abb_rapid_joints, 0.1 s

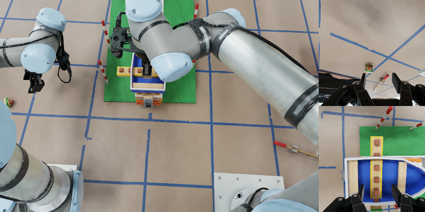R joints 121 -84 102 -116 -95 -61, 425 4 224, 15 1 -99, 99 1 15, 59. L joints -83 -96 -122 -67 125 62, 387 443 114, -29 53 -80, -87 -49 -1, 59. Camera -4 -44 900, 39 1 -92, 5 -100 1
T_ROB_R: MoveAbsJ [120.5,-83.7,102.0,-116.2,-95.1,-61.1], vmax, fine, tool0;
T_ROB_R: g_MoveTo 59.2;
T_ROB_L: MoveAbsJ [-82.7,-96.0,-122.0,-67.2,124.9,61.9], vmax, fine, tool0;
T_ROB_L: g_MoveTo 59.1;

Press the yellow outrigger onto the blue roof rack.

T_ROB_R: MoveAbsJ [120.5,-83.7,102.0,-116.3,-95.1,-61.1], vmax, fine, tool0;
T_ROB_L: MoveAbsJ [-81.2,-97.2,-125.1,-61.4,128.3,66.5], vmax, fine, tool0;
T_ROB_L: g_MoveTo 59.3;
